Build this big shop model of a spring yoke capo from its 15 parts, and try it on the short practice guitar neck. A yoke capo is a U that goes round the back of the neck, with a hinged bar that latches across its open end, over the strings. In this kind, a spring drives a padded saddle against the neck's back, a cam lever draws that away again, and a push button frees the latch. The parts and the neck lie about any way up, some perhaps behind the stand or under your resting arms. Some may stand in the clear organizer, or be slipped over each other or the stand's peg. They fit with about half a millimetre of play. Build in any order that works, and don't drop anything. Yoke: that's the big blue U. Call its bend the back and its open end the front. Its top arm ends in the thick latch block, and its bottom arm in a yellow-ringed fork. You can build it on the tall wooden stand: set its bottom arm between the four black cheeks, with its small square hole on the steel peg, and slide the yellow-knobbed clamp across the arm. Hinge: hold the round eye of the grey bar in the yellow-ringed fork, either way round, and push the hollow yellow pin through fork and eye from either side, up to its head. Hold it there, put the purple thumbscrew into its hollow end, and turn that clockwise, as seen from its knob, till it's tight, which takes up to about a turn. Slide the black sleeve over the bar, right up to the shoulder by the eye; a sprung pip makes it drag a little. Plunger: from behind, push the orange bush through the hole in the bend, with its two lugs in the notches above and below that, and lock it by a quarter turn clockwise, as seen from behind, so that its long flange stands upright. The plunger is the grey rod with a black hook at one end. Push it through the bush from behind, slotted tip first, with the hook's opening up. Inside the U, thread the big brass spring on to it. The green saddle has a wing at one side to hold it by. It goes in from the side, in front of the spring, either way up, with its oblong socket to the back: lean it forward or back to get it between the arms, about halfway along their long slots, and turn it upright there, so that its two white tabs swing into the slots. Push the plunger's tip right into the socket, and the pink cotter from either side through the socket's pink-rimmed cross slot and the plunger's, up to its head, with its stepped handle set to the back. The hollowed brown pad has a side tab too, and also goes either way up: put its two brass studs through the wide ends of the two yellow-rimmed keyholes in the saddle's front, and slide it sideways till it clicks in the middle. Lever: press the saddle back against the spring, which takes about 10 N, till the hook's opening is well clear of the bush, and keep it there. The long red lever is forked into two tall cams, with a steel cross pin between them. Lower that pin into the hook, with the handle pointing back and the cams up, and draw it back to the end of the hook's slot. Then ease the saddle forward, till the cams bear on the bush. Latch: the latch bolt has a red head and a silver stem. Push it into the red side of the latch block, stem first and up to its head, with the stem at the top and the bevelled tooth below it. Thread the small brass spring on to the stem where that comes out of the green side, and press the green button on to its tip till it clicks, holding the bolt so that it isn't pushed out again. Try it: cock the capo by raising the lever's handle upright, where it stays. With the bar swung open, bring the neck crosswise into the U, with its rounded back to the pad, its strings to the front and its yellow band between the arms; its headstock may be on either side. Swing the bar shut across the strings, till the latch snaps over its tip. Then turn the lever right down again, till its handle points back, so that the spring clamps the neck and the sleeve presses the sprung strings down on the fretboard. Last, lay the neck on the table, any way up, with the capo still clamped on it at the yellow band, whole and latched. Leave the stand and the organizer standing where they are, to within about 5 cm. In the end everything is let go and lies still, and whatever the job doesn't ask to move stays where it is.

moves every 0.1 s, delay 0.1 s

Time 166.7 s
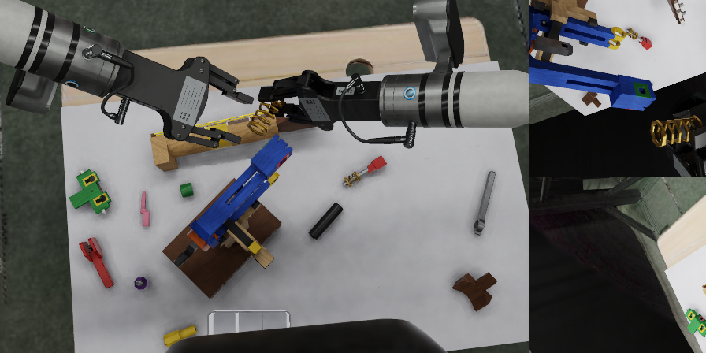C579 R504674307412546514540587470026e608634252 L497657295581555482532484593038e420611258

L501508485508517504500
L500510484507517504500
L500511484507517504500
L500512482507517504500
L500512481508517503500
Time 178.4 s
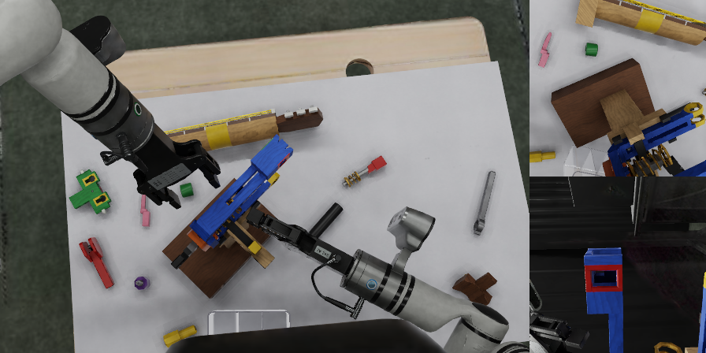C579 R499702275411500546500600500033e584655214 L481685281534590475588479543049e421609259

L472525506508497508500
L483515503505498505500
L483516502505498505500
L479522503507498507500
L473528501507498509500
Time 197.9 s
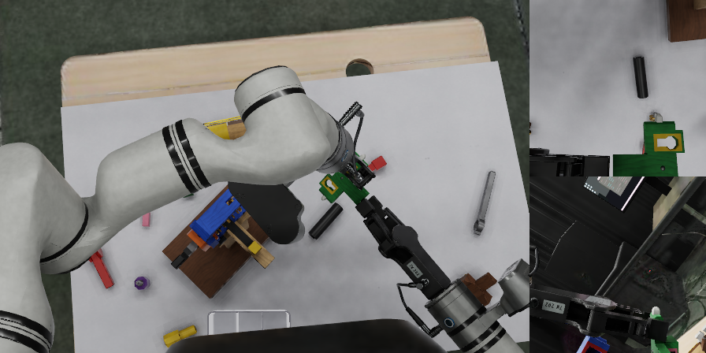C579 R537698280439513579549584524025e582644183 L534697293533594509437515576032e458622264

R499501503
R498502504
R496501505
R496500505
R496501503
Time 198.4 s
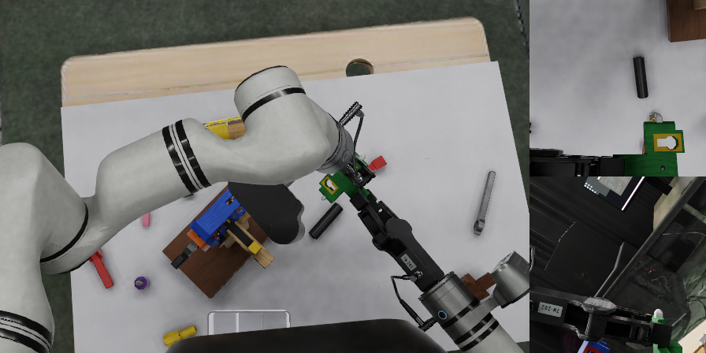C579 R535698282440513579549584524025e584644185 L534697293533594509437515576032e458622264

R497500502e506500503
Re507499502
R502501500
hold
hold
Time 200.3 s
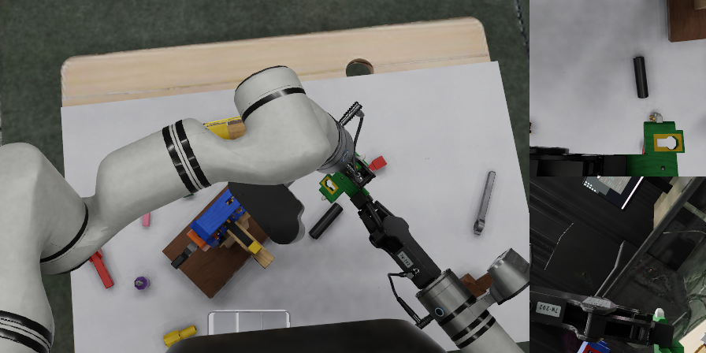C579 R535698283439513578549584524008e585644186 L534697293534594509437515576037e458622264

hold
hold
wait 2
L496490499
L493479498
L488475503501501499500
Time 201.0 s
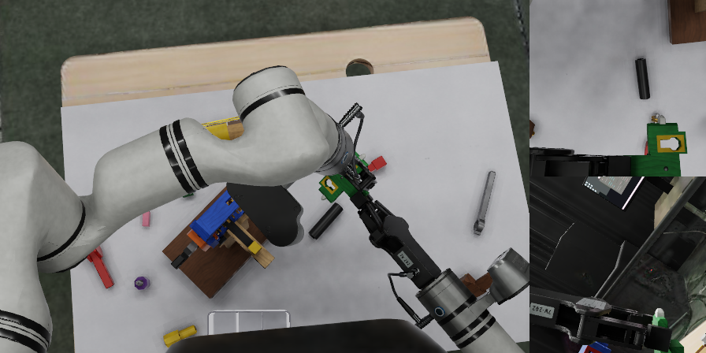C579 R534698283439513578549584524009e585644186 L533694292534594508437516576044e457622264

L486476505503504497500
L482480508504507493500
L479483510505509490500
L477485510505509488500
L478487508505510488500
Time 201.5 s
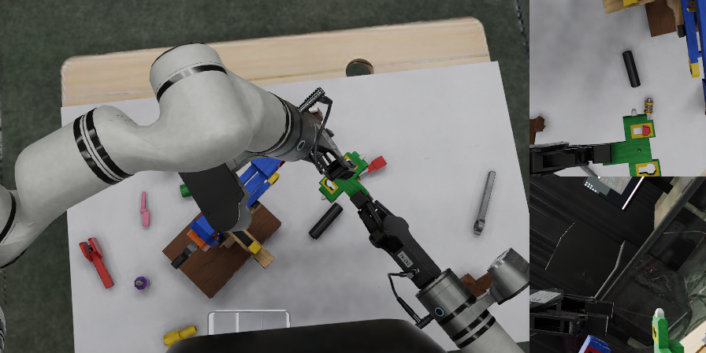C579 R535698283439513578549584524009e585644186 L526683294546588509451517585044e443621263

L477489506505509488500e461506483
L478489505504509488500
L477490504504509488500
L478490504505509488500
L478493501504510488500
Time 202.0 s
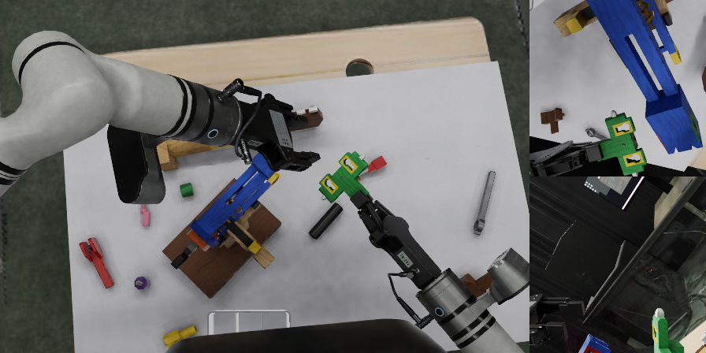C579 R535698283439513578549584524009e585644186 L516677296566575505475516595044e426625255

L479494500504510488500
L479495498504509488500
L479495497504510488500
L481496497503509489500
L486497496502508491500
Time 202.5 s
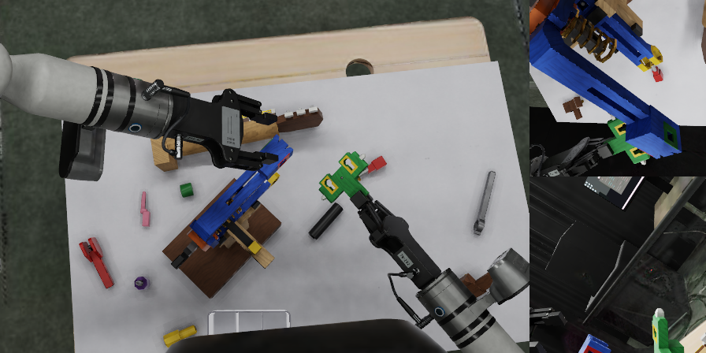C579 R535698283439513578549584524009e585644186 L505674295581559496499509600044e421629249

L489498495502507492500
L492498496502505494500
L494499497501504495500
L495499498501504496500
L496499498501503497500
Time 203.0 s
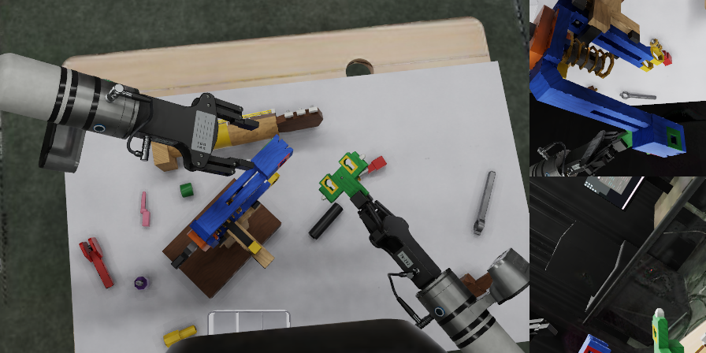C579 R535698283439513578549584524009e585644186 L499674293587549489511504599044e422629250

L496499498502503497500
L496500497501503497500
L497499498501503497500
hold
hold
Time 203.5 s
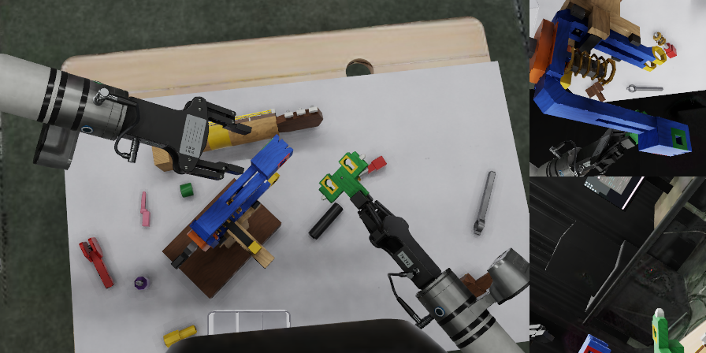C579 R535698283439513578549584524009e585644186 L497674292588544485516501599044e424628252

hold
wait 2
R498501499494501506493
R496501498489501512493
R495501497488501513493
R495501497488501512493
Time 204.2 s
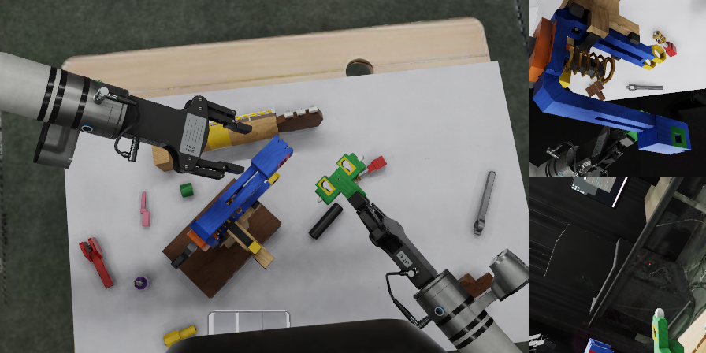C579 R533698282439514578538591514009e587644186 L497674292588544485516501599044e424627252

R495501497488501512493
R496502497488501512493
R495501497488501513493
R495501497488501513493
R495501497488501513493
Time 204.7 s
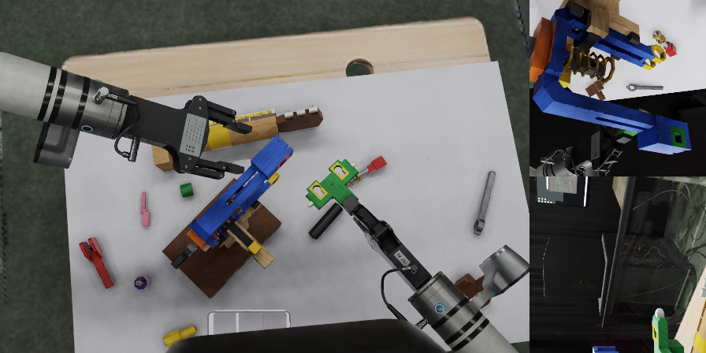C579 R531699281437516576514599491009e590643186 L497674292588544485516501599044e424627252

R495501497488501513493
R495501497488500513493
R495501497488500512493
R495501497487501512493
R495501497487501513493
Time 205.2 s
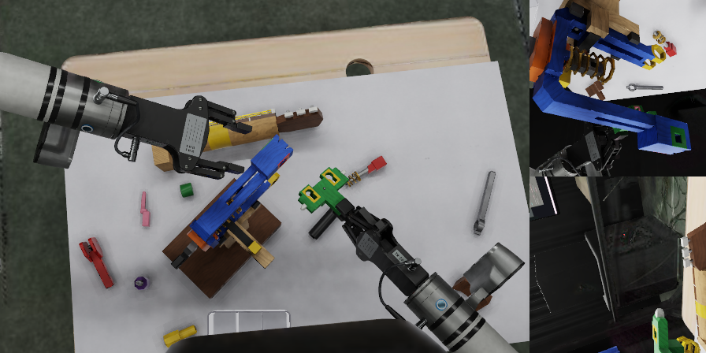C579 R528699279434517573489594467009e594642188 L497674292588544485516501599044e424627252

R495501497488501513493e498502501
R495501497488501513493e496502500
R493500497489501512493
R493501497488501513493
R495502497488501513493
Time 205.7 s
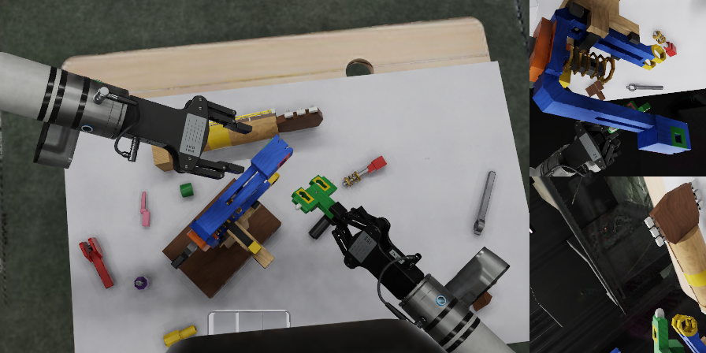C579 R525700278432517571465578448009e594643189 L497674292588544485516501599044e424627252

R495501496488500513493
R494500496488500513493
R495500497488501513493e494503499
R495501497488501513493e491503498
R493501496489501512493
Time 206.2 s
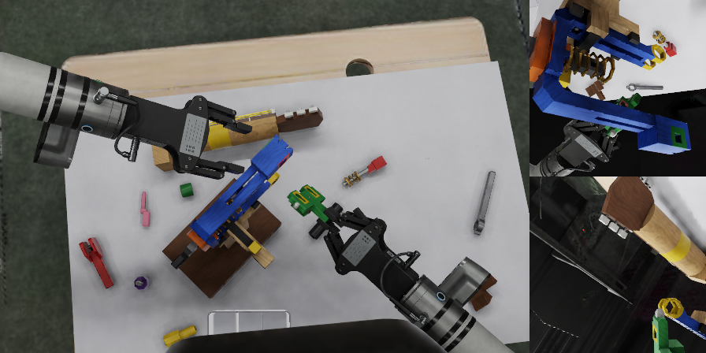C579 R523700276429516568447552433009e595644191 L497674292588544485516501599044e424627252

R494500497488501513493
R494499497488501514493
R494500497488501513493
R494501497488501513493e493504501
R494500497488500513493e491504501
